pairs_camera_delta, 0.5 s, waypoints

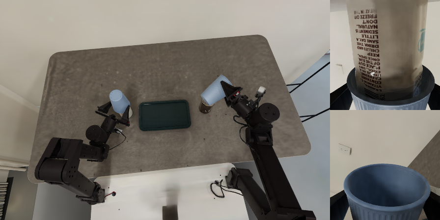R 224 -90 674, -56 -75 35, 33 18 93, 77. L -208 -29 812, 39 -85 35, -92 -36 14, 77. Camera 867, -1 -38 -92

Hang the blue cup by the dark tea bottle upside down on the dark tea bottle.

R: position x=+2 y=+2 z=-1 rotation rx=-19.2 ry=-27.3 rz=+11.2 grip=-40 | L: position x=+0 y=+0 z=+0 rotation rx=+0.1 ry=+0.1 rz=+0.0 grip=-40
